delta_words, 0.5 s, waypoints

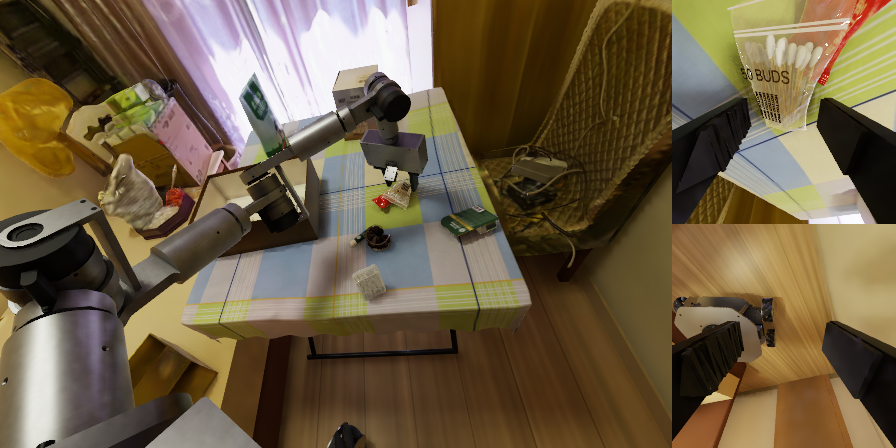R 479 597 -120, -17 95 -25, 86 2 -51, 72. L 29 560 589, 8 99 14, -86 0 51, 61. Base. Head 35 55. Camera 596, -21 74 64, 96 27 0

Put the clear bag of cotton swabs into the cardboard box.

R tipaway 0 L right 1 down 22 away 2 tipaway 0 close 5 B500500500 E499500
